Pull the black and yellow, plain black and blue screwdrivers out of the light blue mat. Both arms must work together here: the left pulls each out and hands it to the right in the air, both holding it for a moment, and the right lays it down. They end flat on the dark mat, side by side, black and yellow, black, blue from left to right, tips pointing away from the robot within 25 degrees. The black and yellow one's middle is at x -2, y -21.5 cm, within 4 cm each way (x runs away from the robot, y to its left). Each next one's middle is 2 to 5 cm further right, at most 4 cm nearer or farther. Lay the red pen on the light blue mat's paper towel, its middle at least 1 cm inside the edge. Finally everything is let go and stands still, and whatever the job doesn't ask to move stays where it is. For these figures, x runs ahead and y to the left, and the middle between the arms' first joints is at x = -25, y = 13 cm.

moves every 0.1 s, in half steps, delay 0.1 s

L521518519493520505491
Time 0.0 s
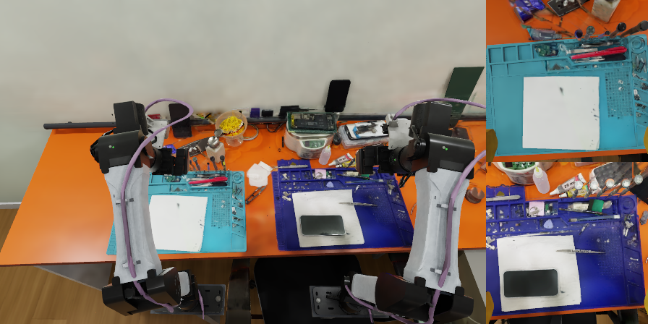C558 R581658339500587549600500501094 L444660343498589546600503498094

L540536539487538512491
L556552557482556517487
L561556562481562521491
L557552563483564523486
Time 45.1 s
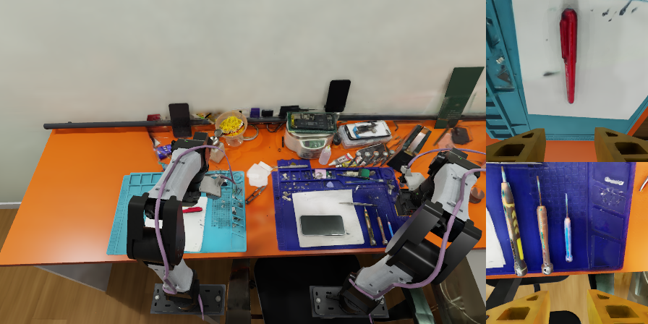C558 R613704325496600500600504501023 L447708343467594497510500400031

hold
hold
hold
hold
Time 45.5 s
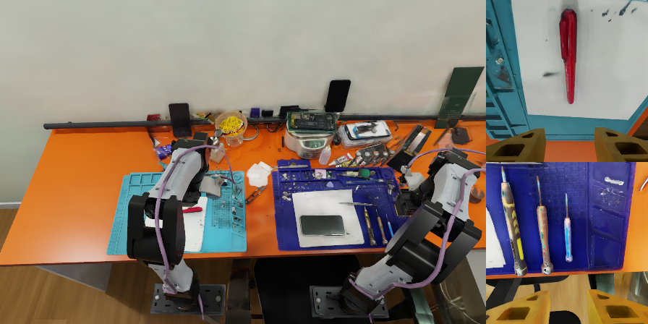C558 R613704325496600500600504501023 L447708343467594497510500400031

hold
hold
hold
hold
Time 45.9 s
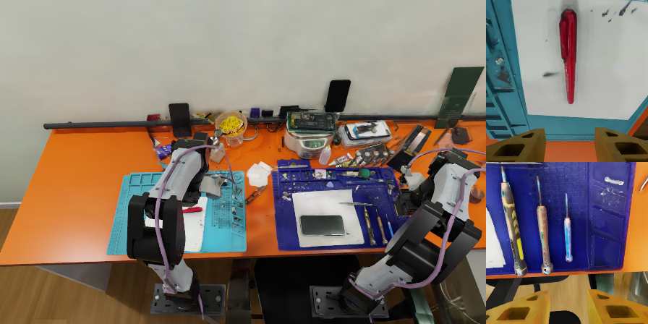C558 R613704325496600500600504501023 L447708343467594497510500400031

hold
hold
hold
hold
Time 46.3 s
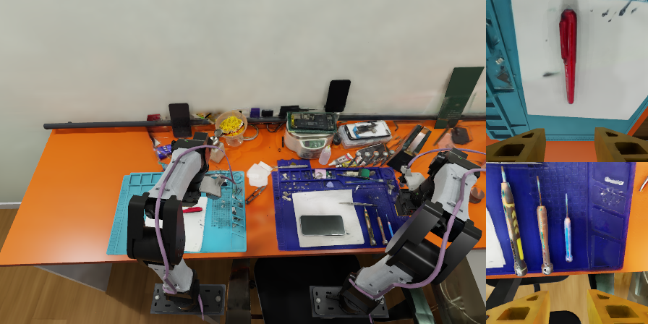C558 R613704325496600500600504501023 L447708343467594497510500400031

done
